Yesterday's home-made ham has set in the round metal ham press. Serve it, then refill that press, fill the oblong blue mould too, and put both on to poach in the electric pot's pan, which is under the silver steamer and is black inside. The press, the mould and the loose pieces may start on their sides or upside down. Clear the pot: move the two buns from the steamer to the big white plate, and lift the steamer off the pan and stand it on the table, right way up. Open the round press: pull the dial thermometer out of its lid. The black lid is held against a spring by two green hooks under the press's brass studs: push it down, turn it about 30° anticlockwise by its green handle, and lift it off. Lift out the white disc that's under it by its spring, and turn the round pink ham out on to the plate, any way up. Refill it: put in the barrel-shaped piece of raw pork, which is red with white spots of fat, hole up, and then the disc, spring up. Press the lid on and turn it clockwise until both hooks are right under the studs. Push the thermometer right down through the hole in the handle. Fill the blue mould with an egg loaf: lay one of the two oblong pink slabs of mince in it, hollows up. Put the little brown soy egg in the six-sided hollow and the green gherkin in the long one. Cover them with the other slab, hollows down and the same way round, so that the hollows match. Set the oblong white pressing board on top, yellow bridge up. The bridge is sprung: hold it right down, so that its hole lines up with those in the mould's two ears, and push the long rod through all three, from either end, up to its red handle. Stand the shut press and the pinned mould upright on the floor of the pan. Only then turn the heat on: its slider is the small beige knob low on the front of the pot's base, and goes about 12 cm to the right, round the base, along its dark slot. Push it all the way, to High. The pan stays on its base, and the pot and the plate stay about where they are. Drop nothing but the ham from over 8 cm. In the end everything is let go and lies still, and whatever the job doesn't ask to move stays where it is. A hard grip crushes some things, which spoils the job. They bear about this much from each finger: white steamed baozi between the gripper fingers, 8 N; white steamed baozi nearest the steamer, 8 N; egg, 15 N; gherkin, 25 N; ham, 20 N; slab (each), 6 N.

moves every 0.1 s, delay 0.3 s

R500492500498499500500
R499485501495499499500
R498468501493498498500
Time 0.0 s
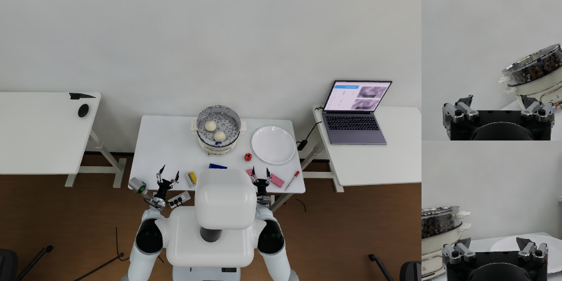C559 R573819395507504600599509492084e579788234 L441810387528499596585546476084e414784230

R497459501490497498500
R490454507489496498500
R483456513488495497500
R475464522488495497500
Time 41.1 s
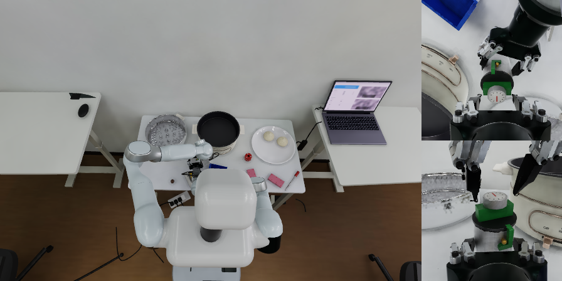C559 R469854430487541590599499514066e560785344 L471834426477586545411500454048e411729366

L500501499500500500467
L500501499500500500467
L500492499
L500484499
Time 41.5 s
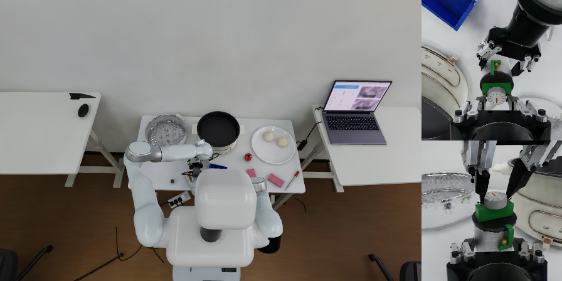C559 R469854430487541590599499515066e560785344 L471834426476586545411500455034e412729366

L501468501
L501457501
L500451501
L499452501500500499490e494464496
L486464498498491491490e477472487
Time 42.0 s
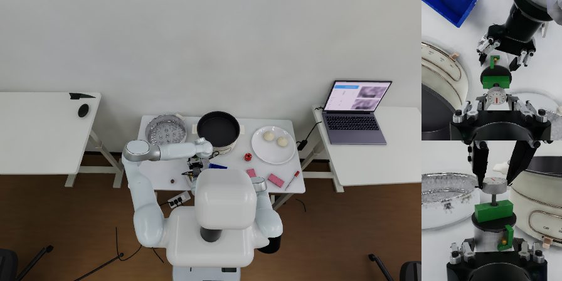C559 R469854430487541590599499515066e560785344 L471826426476586545411499454034e410725365

L471474497498484484490
L461488495496480481490
L464495493495479480490
L464499493495479479490
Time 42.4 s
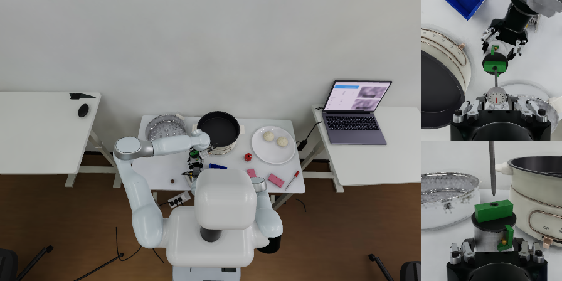C559 R469854430487541590599499515066e560785344 L467810425481589541415506447034e403715361

L463500493496479479490
L467505494496479480490
L471511494495479480490
L476519495495478479490
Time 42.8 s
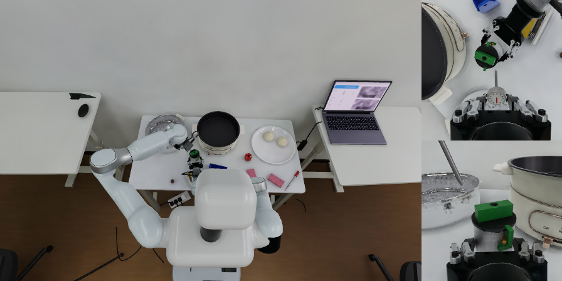C559 R469854430487541590599499515066e560785344 L450809422500596529444524421034e381720345

L477524497495478480490
L481530496494479480490
L483533498494479480490
L484537498494478480490
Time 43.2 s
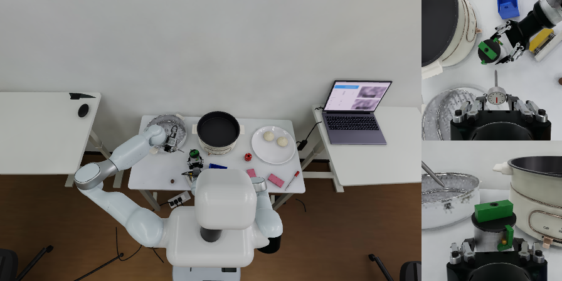C559 R469854430487541590599499515066e560785344 L441814420519595525475530408034e371726333

L486538497495478480490
L485539496495479481490
L485539496494479481490
L485539498494479480490e500526485
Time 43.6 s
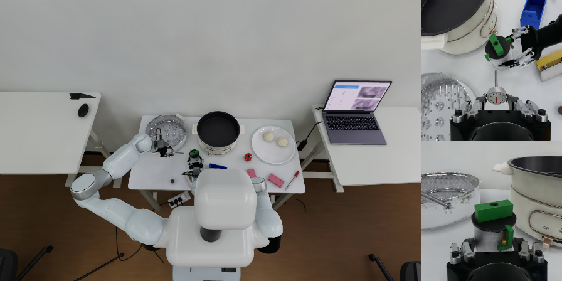C559 R469854430487541590599499515066e560785344 L436827419540588527514523404034e366734323

L484539498494479480490e502528486
L485540497495480482490
L488539497495483484490
L493535497497491491490
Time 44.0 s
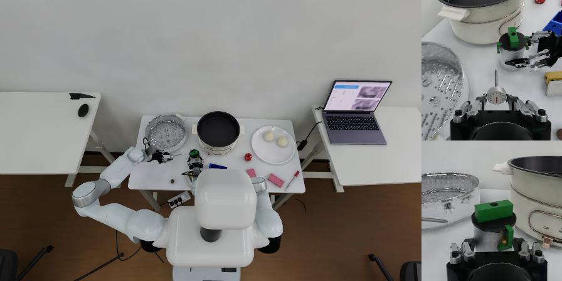C559 R469854430487541590599499515066e560785344 L431844418557574536551503414034e365744317

L495530499499497498490
L498515501
L499506501
L499501501500500500515
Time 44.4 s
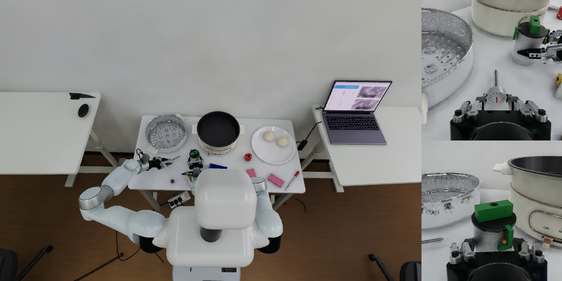C559 R469854430487541590599499515066e560785344 L428857417561567542563491423034e367752316

L501499501501500500515
L500499501501500500513
hold
hold
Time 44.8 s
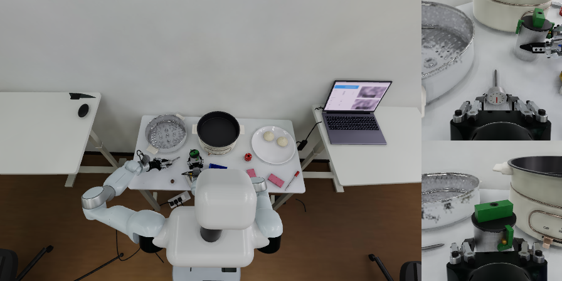C559 R469854430487541590599499515066e560785344 L428860418561567542563491423044e368754317

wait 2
L495494497
L490489493
L485478488
L485469486499501501500
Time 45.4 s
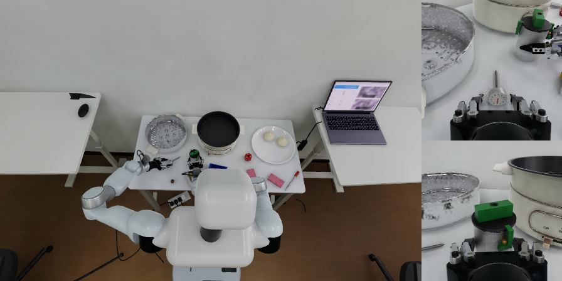C559 R469854430487541590599499515066e560785344 L427859417561567542563491423048e367753315

L512464497498504505492
L543462509498507509492
L565457515498509508494
L562458515498509509500
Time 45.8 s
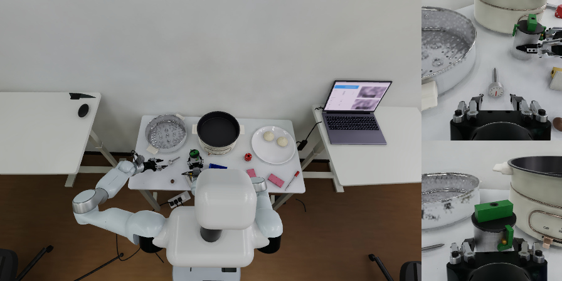C559 R469854430487541590599499515066e560785344 L421850412557572540563492423046e364747312

L559460515498509510500e514503530
L559461514498509509500e518503537
L556465514498508508500
L549471513498508508500
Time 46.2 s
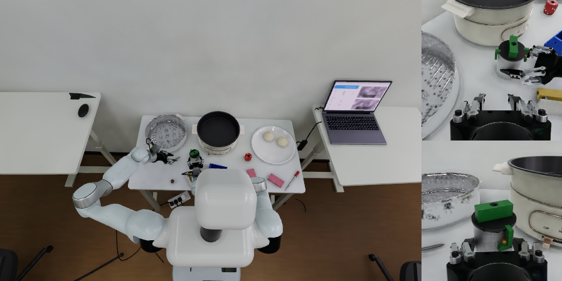C559 R469854430487541590599499515066e560785344 L442837417551580530555497417040e366744319

L533489510499505504500
L514506508
L500512502e503493507
L501505499e501490505
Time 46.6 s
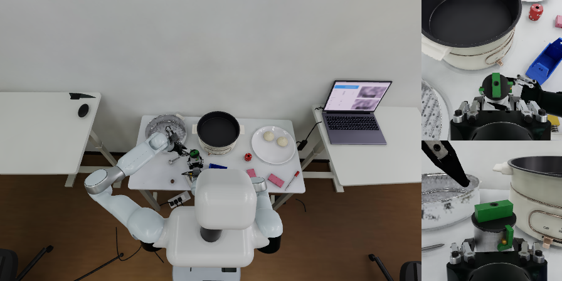C559 R469854430487541590599499515066e560785344 L466824422545586522545500410040e375743334

hold
hold
hold
hold
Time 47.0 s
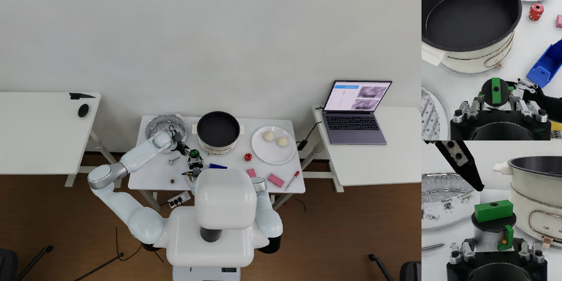C559 R469854430487541590599499515066e560785344 L465828422544587522545500411040e377741338

hold
L504507502501499500500
L508514504501498500500
L513523503
L513527505499498500500e514504515
L509523505e512498514
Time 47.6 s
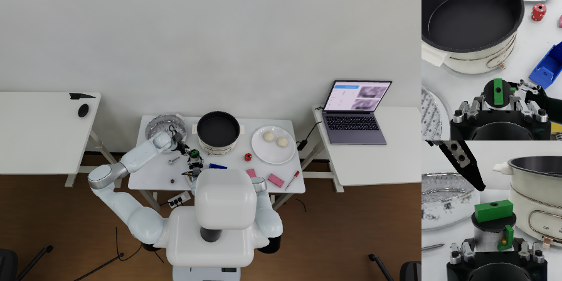C559 R469854430487541590599499515066e560785344 L466829423544587524546501411040e377741339

L504516503
L501507504500500501460
L500503501500500500460
L499501500500500500473e501491504
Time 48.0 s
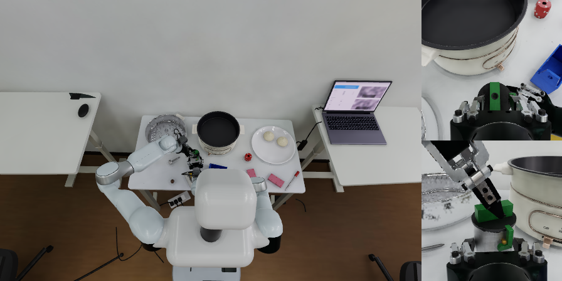C559 R469854430487541590599499515066e560785344 L471838425543587524548500412040e382743343

L499501500500500500482e501491504
L499501500500500501482
L499501500500500501482
hold
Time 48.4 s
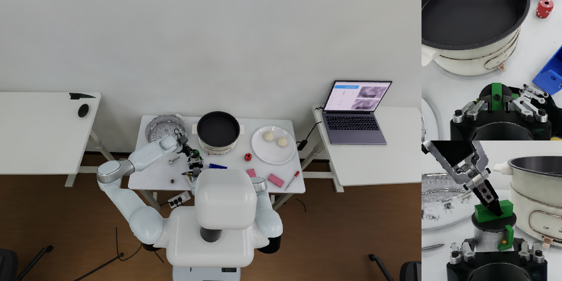C559 R469854430487541590599499515066e560785344 L472839425544587524548500412018e383742344

hold
L499503500
L499504500
L499504500500493500490
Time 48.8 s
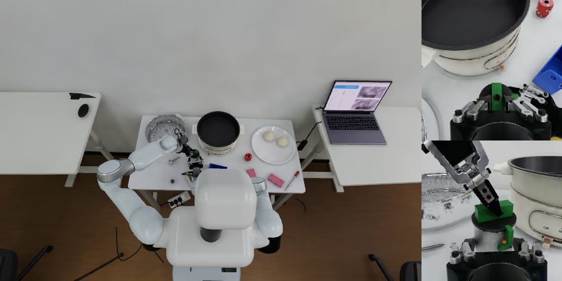C559 R469854430487541590599499515066e560785344 L472839426543587524548500412018e383742344

L499503500500486500490e498499498
L499502498500483500490e497499498
L498502498500482501490
L499502498500481501490
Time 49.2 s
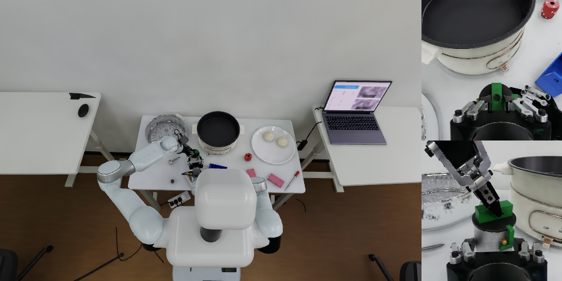C559 R469854430487541590599499515066e560785344 L472840426542587527554500416018e383743344

L499502498500481500490
L500502498500483500490e503501503
L500502499500484500490e505495508
L499502500500489501481
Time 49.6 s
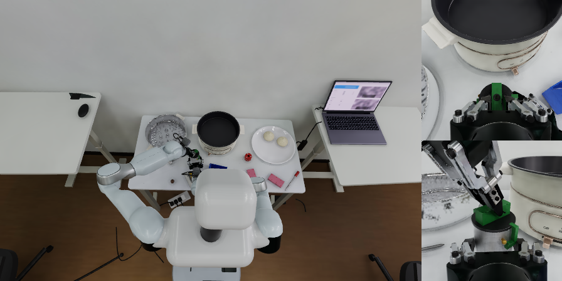C559 R469854430487541590599499515066e560785344 L471840426532587538576501435019e382745343

L500502499500493500480
L500502499500497500479
L500502499500499500479e501492504
L500502499e501492504
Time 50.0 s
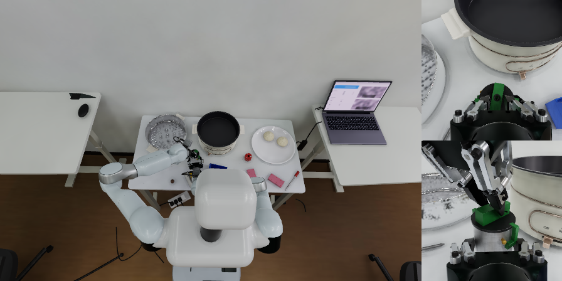C559 R469854430487541590599499515066e560785344 L471840426524587543587501451022e384745344

L500502499
L500502499
L500502499
L500502499
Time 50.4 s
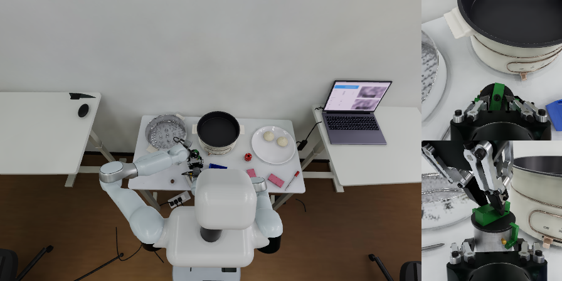C559 R469854430487541590599499515066e560785344 L471840426523587544588501452022e384744345

L500502499
L500502499
L500502499
L500502499
L500502499
L500502499
L500494499
L500485499
L496469499
R502501501 L494454501e489466498
R505501503 L475451498502500498481e476460483
L453464487501501499482
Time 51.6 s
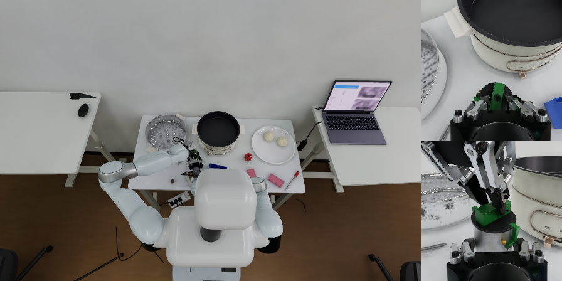C559 R468854429486541590599500515066e560785344 L470838424522588542588501453021e382742344

L437482480500500500482
L441488479500500500482
L439497478e474483451
L440500479e478485452
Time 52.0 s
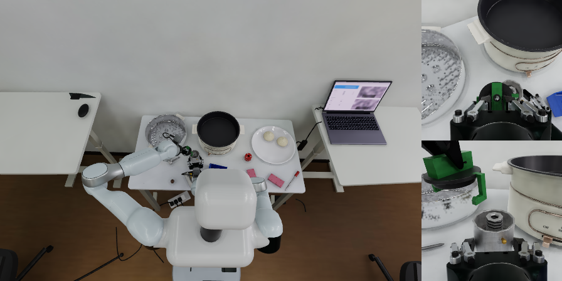C559 R469855429487541590599499514066e560785344 L453821421524587544588500452018e371729332

L441514481500500499490
L445526482
L452543484
L460553487
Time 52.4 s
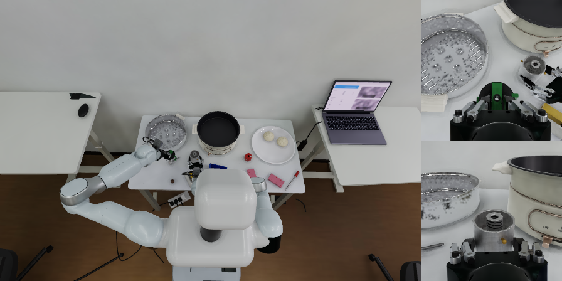C559 R469855429487541590599499514066e560785344 L431821414524587543587500452018e362725315

L471553488
L476548490
L488537495
L494530498
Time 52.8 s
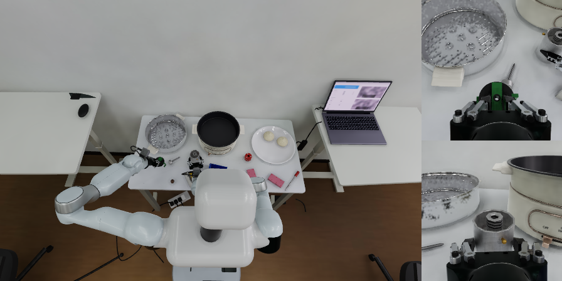C559 R469855430487541590599499514066e560785344 L412841408525587543588499452018e359727308

L500517500
L500507500
L500501502500500499518
L501499502500500499518
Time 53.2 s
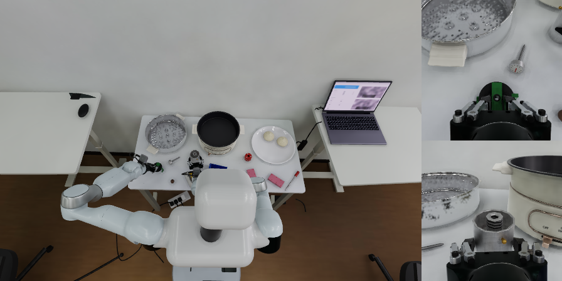C559 R469855430487541590599499514066e560785344 L409853406524587543588499452018e360729311

L501499502500500499516
L501499501500500499505
L501499501
L501498501
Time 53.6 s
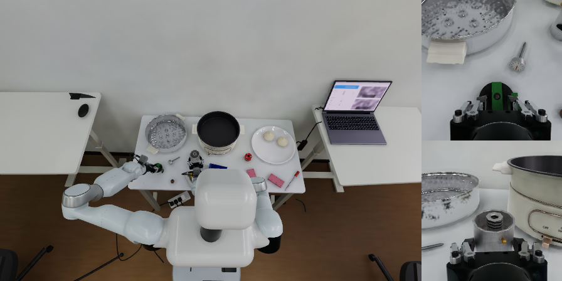C559 R469855430487541590599499514066e560785344 L408854406525587542588499452033e361730312

hold
hold
hold
hold
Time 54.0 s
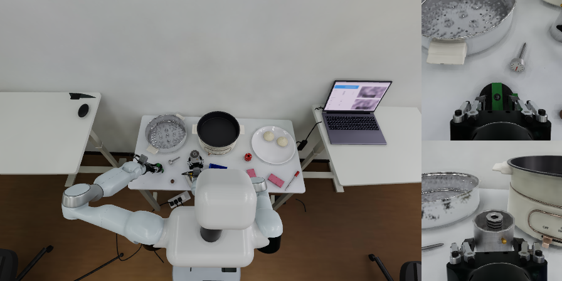C559 R469855430487541590599499514066e560785344 L408853407525587542588498452036e361730312

L498493497
L496487493
L501476491500503501500
L508467492499507502500
L532470508498515503500
L551478521498521505500
